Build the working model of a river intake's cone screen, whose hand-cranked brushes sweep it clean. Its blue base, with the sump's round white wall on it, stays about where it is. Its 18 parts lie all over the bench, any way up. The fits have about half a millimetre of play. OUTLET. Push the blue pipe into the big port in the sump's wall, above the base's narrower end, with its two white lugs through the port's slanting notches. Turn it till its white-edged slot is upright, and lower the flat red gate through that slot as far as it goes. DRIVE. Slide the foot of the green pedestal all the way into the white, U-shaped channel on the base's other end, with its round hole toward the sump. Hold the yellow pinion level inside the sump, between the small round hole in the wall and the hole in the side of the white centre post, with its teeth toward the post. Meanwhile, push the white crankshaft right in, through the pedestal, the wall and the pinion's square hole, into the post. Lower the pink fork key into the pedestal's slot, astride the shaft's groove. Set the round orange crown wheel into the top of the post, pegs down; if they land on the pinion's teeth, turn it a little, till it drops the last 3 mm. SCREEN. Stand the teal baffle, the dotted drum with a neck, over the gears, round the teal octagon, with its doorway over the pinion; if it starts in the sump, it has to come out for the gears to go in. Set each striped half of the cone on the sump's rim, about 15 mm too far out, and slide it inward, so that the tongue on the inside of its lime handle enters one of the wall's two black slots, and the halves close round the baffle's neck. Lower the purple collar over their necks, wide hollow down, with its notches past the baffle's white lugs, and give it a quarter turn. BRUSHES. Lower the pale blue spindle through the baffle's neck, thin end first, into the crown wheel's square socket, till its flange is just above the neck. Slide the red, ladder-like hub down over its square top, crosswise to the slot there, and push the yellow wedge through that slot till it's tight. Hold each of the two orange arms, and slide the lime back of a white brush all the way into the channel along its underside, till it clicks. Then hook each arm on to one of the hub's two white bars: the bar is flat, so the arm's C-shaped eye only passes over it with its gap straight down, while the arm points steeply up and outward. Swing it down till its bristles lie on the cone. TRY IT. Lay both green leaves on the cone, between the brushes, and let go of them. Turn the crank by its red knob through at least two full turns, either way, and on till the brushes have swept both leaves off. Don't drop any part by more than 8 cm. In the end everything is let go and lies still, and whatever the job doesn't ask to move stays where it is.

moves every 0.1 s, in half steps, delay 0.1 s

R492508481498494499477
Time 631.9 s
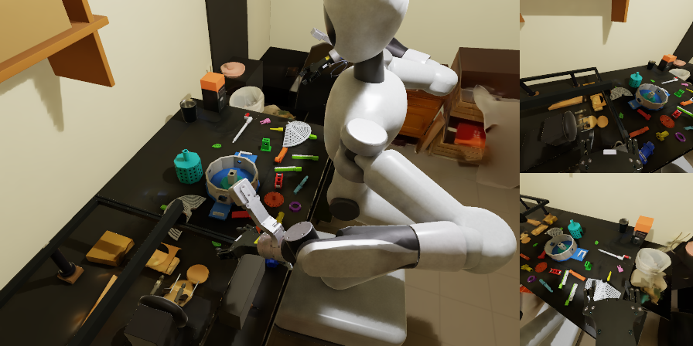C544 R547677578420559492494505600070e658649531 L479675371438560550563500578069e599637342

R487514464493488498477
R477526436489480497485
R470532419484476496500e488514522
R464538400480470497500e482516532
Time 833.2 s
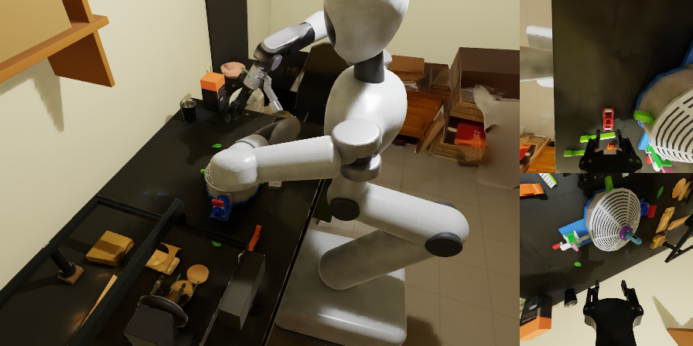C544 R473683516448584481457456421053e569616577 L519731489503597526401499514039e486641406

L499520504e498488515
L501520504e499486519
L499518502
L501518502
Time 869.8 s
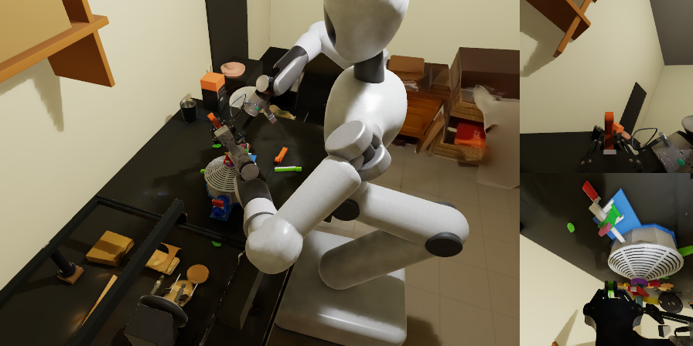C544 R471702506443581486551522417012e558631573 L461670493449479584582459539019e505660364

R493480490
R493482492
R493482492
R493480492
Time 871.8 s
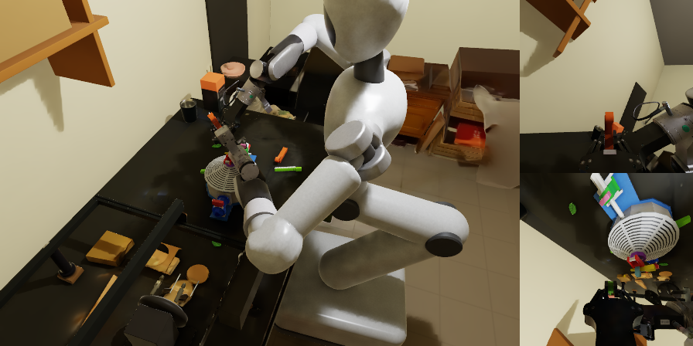C544 R466685499443581486551522417012e552622569 L461670493449479584582459539019e505660364

R491478490
R490474488
R490478488 L502504501
R492480488e499486496 L504508501
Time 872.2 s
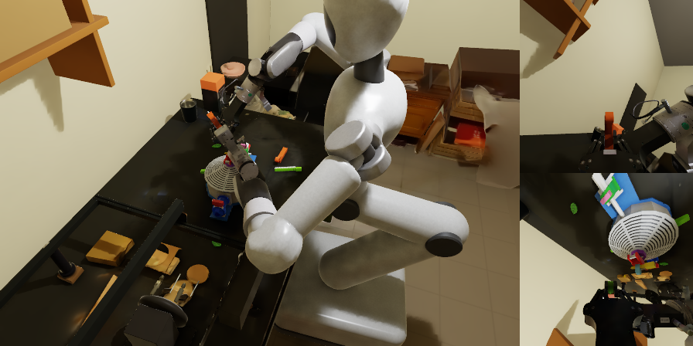C544 R465684499444582487551522417012e551621568 L460669493449478583582459539019e504660364

R493482490e499486498 L505510503
R493484490 L505510503
R493486490 L505512503
R493486490 L505512503
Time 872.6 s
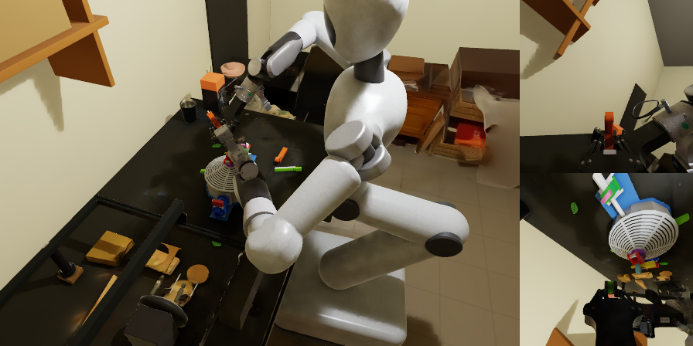C544 R465683499444582488551522417012e551620568 L460669493449477583582459539019e504660364

R493486490 L505512503
R493486490 L505512503
R495488491497500503514 L505510503
R496490493499500502514 L504508501
R496492495499500502511 L502504501
R500498494500498500500 L502500501500500500490
R499500498 L502496499
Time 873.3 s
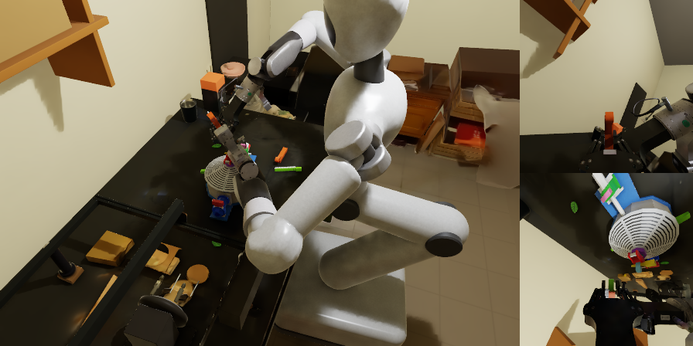C544 R465683498443581487550522416025e551619568 L460669493449478583582459540019e504660364

R500502500e499484496 L500494500502500501490
Re499482496 L500496500
hold
hold
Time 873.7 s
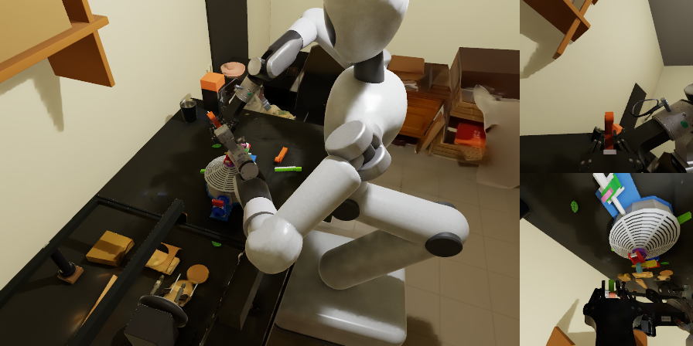C544 R465683499443581487550522417025e551617567 L460669493449478583582459539019e504660364

hold
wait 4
R507490502
R516480504
R519466509
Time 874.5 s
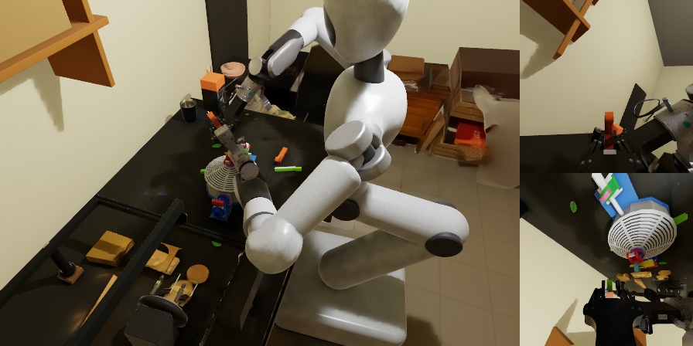C544 R466682498444582487551522417025e552616568 L460669493449477583583459539019e504660364

R521460508
R525458507495506497500
R531460507490510495500
R528474504483514492500 L502496501500500508490
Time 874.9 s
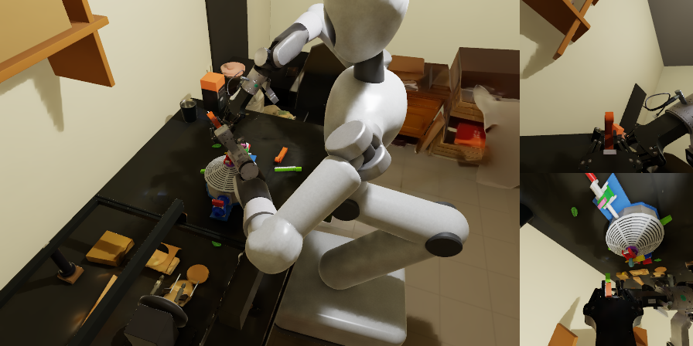C544 R472675499446583486550518415025e556614570 L460669493449477583583459539019e504660364

R525492501476520488500 L504494501499502517490
R523510499468524482500 L505496503498502528490
R520518498465526481500 L505494503499502538490
R518526499465530479500 L508492506499502544490
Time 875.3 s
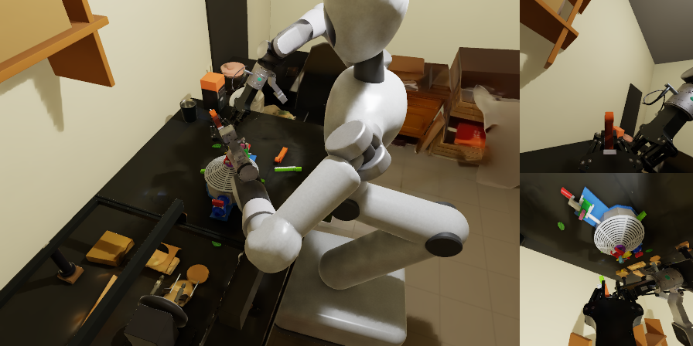C544 R478675497452584476537495407025e561614573 L462667493455469584589474538019e504661365

R518530499464530477500 L508490506498502549490
R518532499464530477500 L506490505500500548490e505524517
R518532497463530480500 L506492505500500548490e508526519
R518534497463528480500 L506496505500500548490
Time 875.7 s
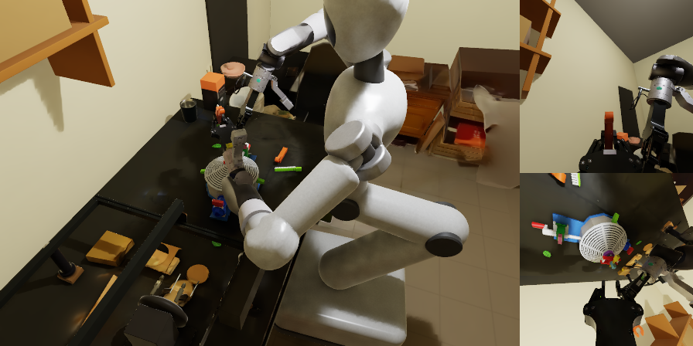C544 R482680495459583462514465407025e565619576 L464664494471456585593509536019e504664369

R522536496462528478500 L504496505498500551490
R522534496463528475500 L503496503498500551490
R524534495463528475500 L503494503500502550490e505524524
R520534496464530477500e537542512 L504494505500502548490e508526527
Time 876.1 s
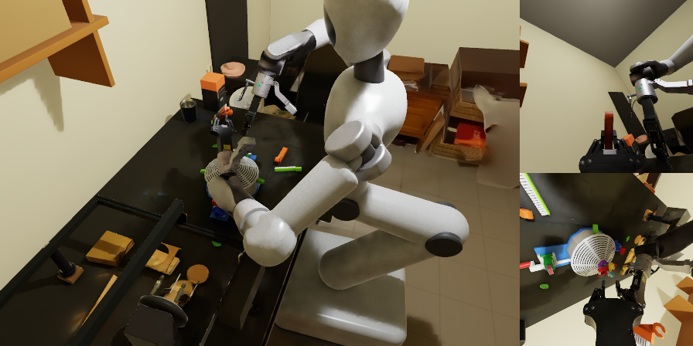C544 R486686493462577448489440421025e571625578 L467664495491449586583544534019e503667374

R522534498464530477500e539542511 L501498504499500546490
R523534493462528478500 L501496502501500546490
R524534495462528478500 L501496504502500543490
R525536495462528478500 L501496504502500541490
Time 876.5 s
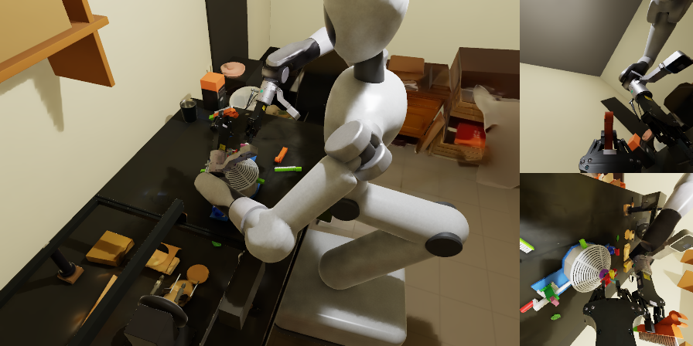C544 R490691491461566436464425445025e578632580 L469664496512451586563571532019e504671379

R524536495464528477500 L503496503502500541490
R524536495463528475500 L501496504502500541490
R524536495463528475500 L501496504502500541490
R525538495463528475500 L501496504502500541490
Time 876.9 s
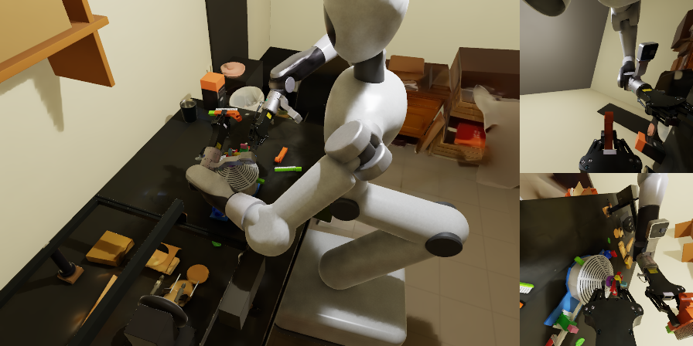C544 R494697489457553427443421476025e584636581 L471664497528458586537588531019e503673385

R525536495464528477500 L503494503502500541490
R525536495464528477500 L504492505500500544490
R527538492462528476500e522530498 L504494505501500546490
R527538492462526476500e520532496 L506494505502502548490e469456501
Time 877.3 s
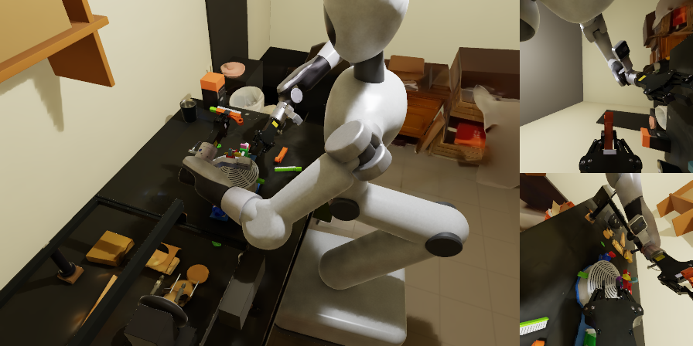C544 R498703488448539424430429511025e588640581 L473666498541470586507595530019e501671389

R525538495463528475500 L506496505502502549490e465446494
R524538495463528475500 L507504502497502553490
R526538490462526476500 L507502502497502553490
R527538492464526477500 L509500502499504552490
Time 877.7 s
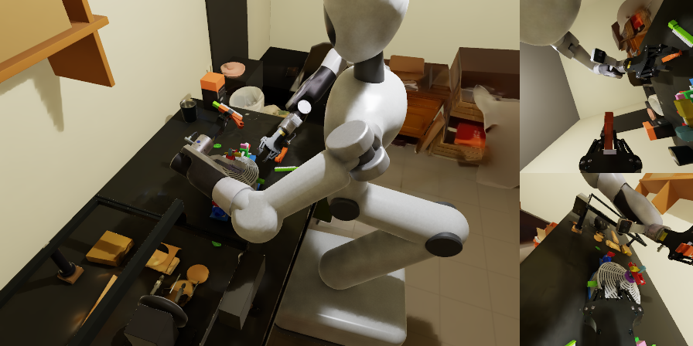C544 R502708486438527426426449544025e590645580 L475667499550487586472591530019e496663388

R527538492464526477500 L509502502501504552490
R522534491469522480500 L509504502501504552490
R521530492474518483500 L509504502500502550490
R515520494481514487500 L509506503499502552490
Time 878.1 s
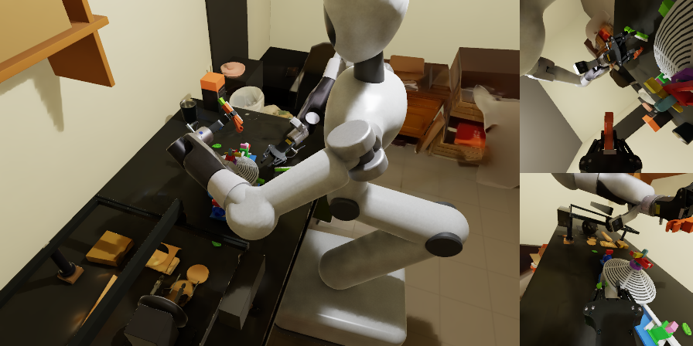C544 R506714485428519433430473567025e590651578 L476668500553508584441575530019e493657386

R512518497487508491500 L509508503499504552490
R506508498493504496500 L509508502501504552490
R502508501e510508497 L509512502499502552490
Re510504499 L511518501498502551490
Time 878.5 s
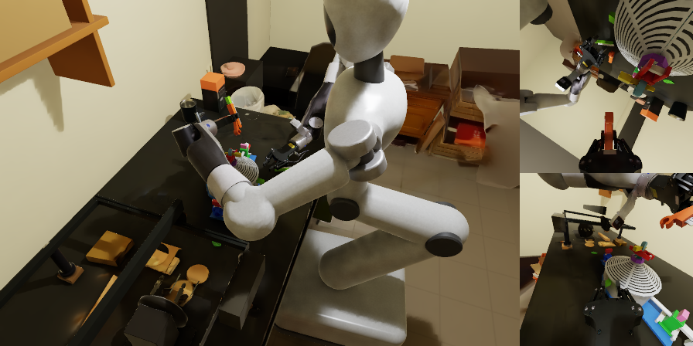C544 R507717484426517435433482572025e589654577 L478671501547529583417547531019e492653383

L511518503500504550490
L511526501500504548490
L511530501499504544490
L508544500499502532490
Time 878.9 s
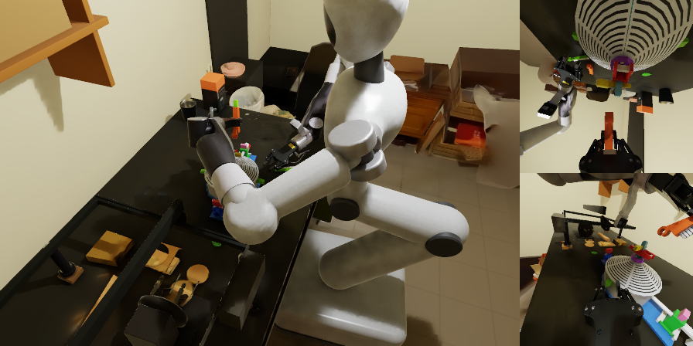C544 R507717484426517436433483572025e590655577 L479677502535545582406514532019e493651379

L508556500500502521490
L506556498498502509490
L506544498
L502522499
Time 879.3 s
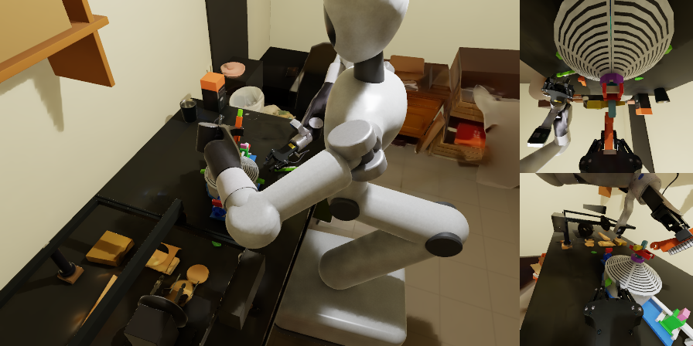C544 R507717484426517436433483572025e590654577 L480686502529549582406501533019e494653377

L504508499e497492497
Le497490497
hold
hold
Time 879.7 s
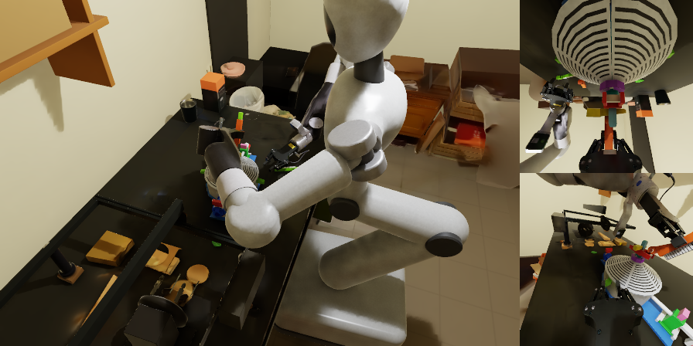C544 R507717484426517436433483572025e590654577 L480689502529550582406501533019e494653377

hold
L498498499502498501490
L496500499502496501490
L493502498502494501490
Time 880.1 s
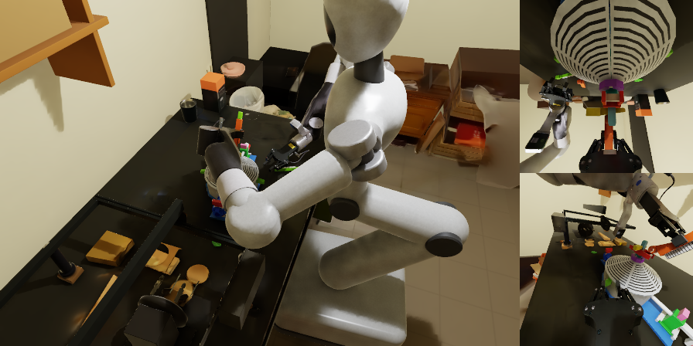C544 R507717484426517436433483572025e590654577 L480688502528549582405500532019e494653376

L493500498502494501490
L496500499
L500504500
L500506500e497490497
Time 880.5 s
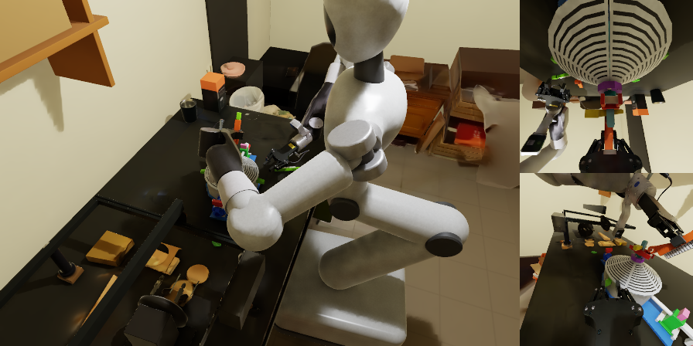C544 R507717484426517436433483572025e590654577 L479689502525549584404499529019e494653375

L498508501e497490497
L496508499
L498504499
L500506500
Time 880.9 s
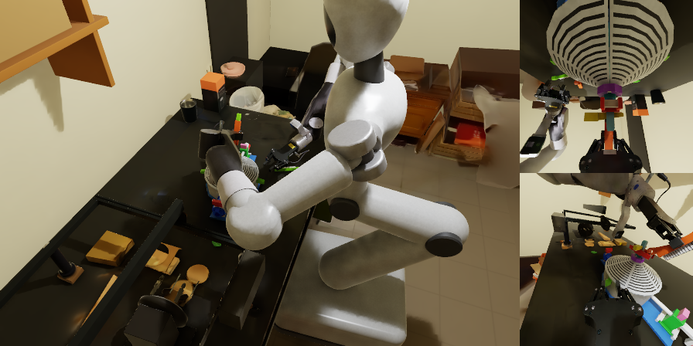C544 R507717484426517436433483572025e590654577 L479690502525548584404499529019e494652375

L500508500
L500510500
L500510500
L500510500
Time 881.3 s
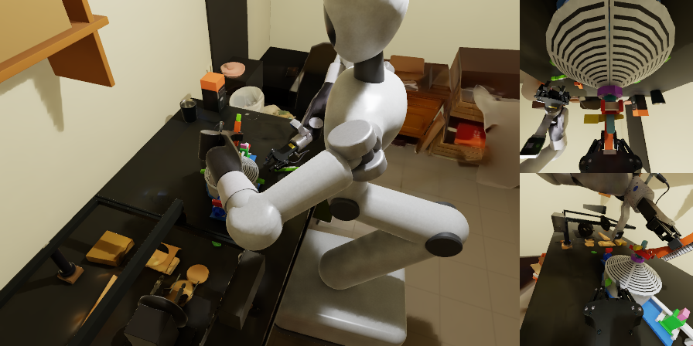C544 R507717484426517436433482572025e590654577 L478691502525548584404499529019e494652375

L500510500
L500512500e498492499
L500514500e498492499
L500508500
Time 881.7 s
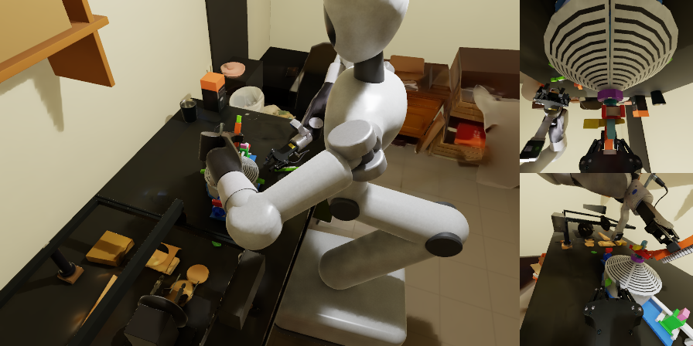C544 R507717484426517436433482572025e590654577 L479692502525548584404499529019e494652375

L498506501
L500506500
L500508500
L500510500
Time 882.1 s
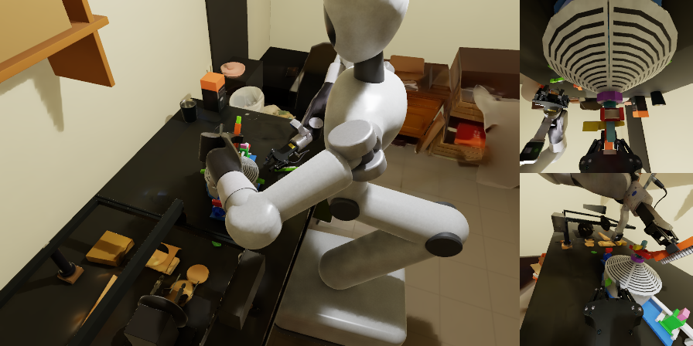C544 R507717484426517436433482572025e590654577 L478693502525548584404499529019e494652375

L500512500
L502510499
L502506499
L500506500
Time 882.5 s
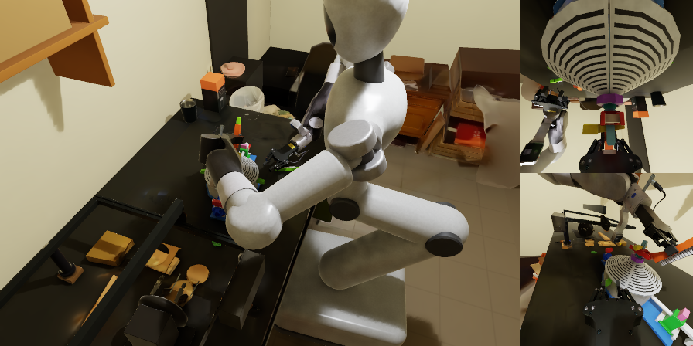C544 R507717484426517436433482572025e590654577 L478694502525548584404499529019e494652376

L500506500
L500506500
L500506500
L500506500
L499504498
L499504498
L501508504482496503490
L501512510466494506490
L503514512463498509490
L503514510465502510490
L502514508465502510490
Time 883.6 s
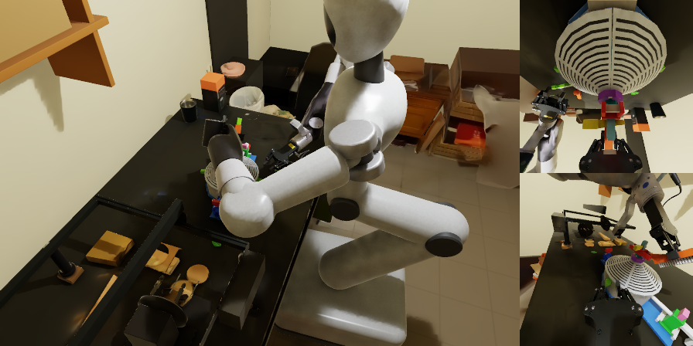C544 R507717484426517436433482572025e590654577 L478697504520566572404501526019e490647382

L502514508465500510490
L504514507465500510490
L504514505465502510490e484446565
L504516505465502510490e488440570
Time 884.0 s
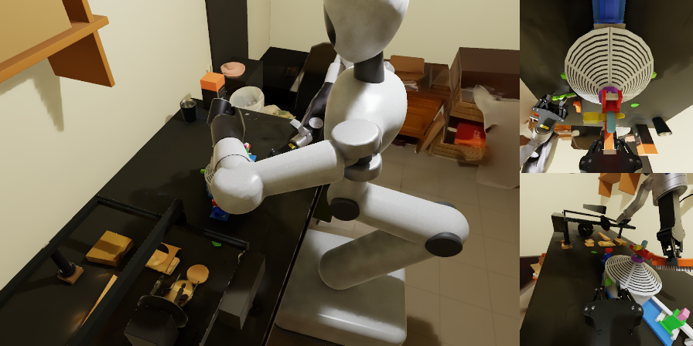C544 R507717484426517436433482572025e590654577 L479700505515582556403500526019e487641393

L501516504465500510490
L502514501465500508490
L502514501465502508490
L502514501465502510490e515442585
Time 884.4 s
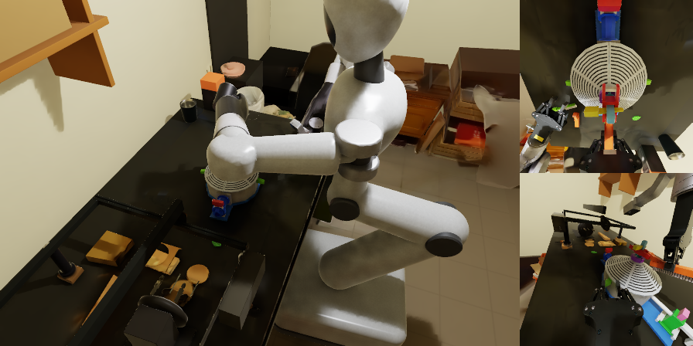C544 R507717484426517436433482572025e590654577 L479704505509595530404501526019e486630410

L501514502465502510490e522442589
L499514498471500509490
L500514500479500506490
L501514498490502503490
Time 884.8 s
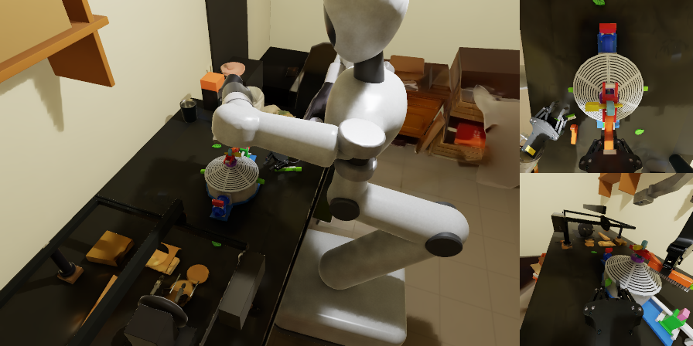C544 R507717484426517436433482572025e590654577 L479708505503600508404501527019e489622425

L501516496
L500518492e500494500
L499518490e500494500
L499514490
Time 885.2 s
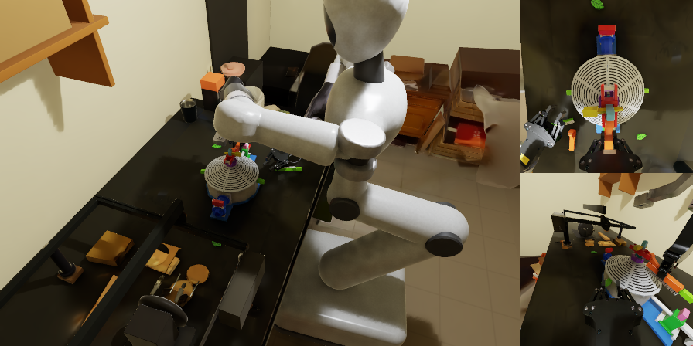C544 R507717484426517436433482572025e590654577 L478711504502600506404500527019e490622428

L502514491
L502512491
L503506495
L503502497
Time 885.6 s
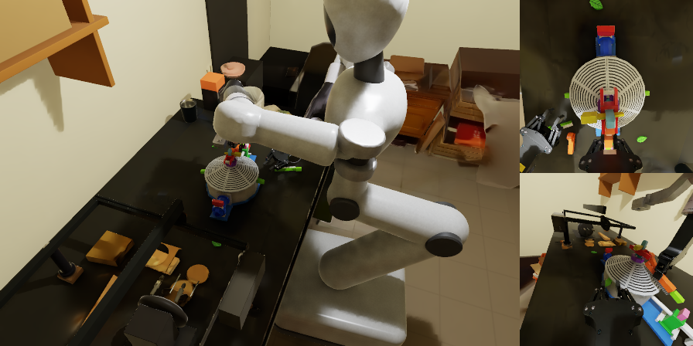C544 R507717484426517436433482572025e590654577 L478713503501600506404500528019e490622427

hold
hold
hold
L502498499500500500514
L502498499500500500511
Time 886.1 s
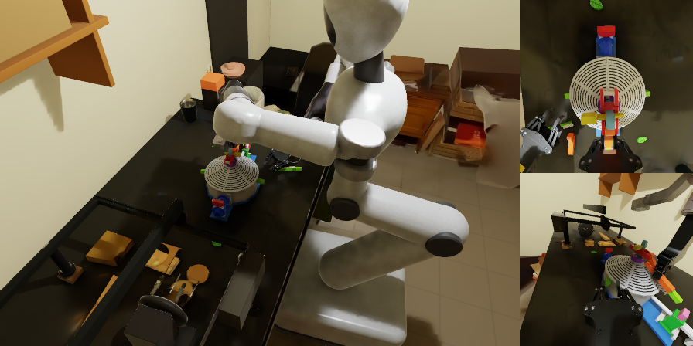C544 R507717484426517436433482572025e590654577 L478713503501600506404500528019e490622427

L502496501502500499509
L503496503
L501496504
L503496503
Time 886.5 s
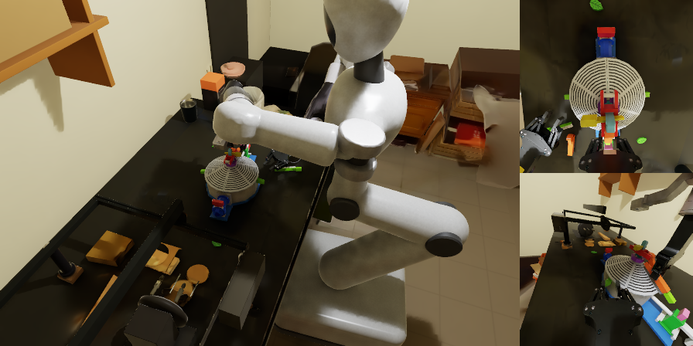C544 R507717484426517436433482572025e590654577 L478713502501600506404499527029e490622426

L503496503
L503496503
hold
hold
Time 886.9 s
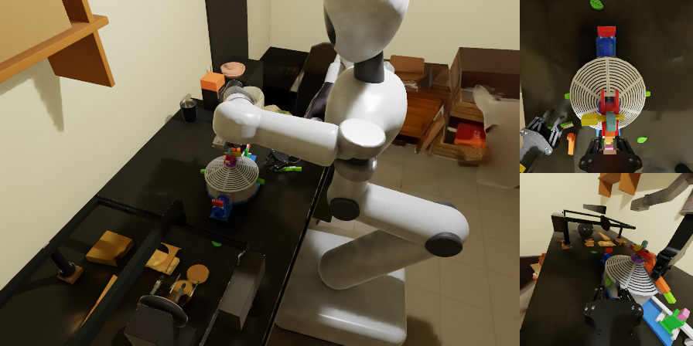C544 R507717484426517436433482572025e590654577 L478713503501600506404500528029e490621426

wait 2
R503500503507492502510 L500484500
R506502505512486505510 L499468498
R506504513519480507507 L495444497
R511506516526472509500 L495430497
R511506522531466512500 L490436507510500505500
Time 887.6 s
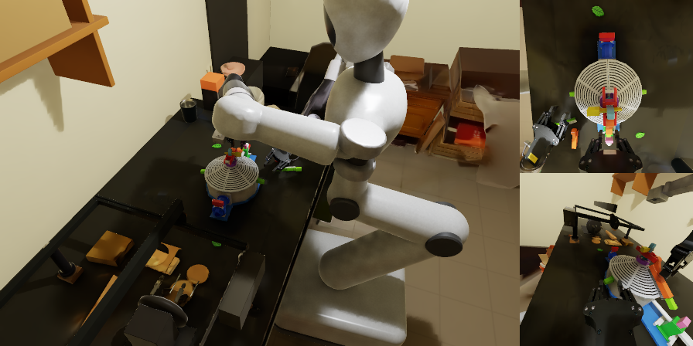C544 R510718485434522428425473560035e591651578 L478705502502600506404500528029e490617425

R509506522533464513500 L486450515519500507500e497466468
R507506523536464514500 L481466520528500509500e490486453
R509506522536462514500 L470474526533500513500
R507504523533462513500 L476480532540500509500
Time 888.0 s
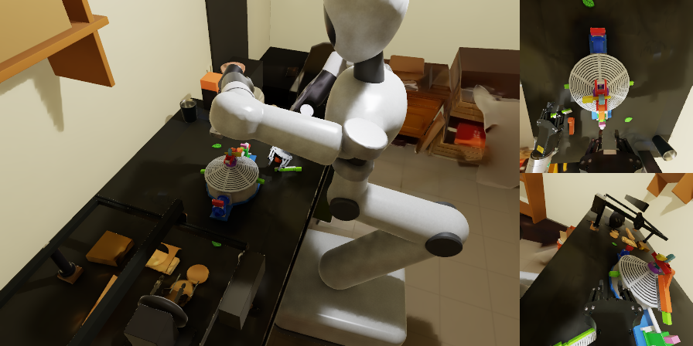C544 R514721488454536419415455528035e592646580 L474695507495597522404489527029e488612417

R507502523533462513500 L475480537543502510500
R508502521534462515500e500496500 L479484529538502510500
R508504521534462515500e498500501 L480488525532500509500
R511506517531462514500 L484492517523500506500e498518471
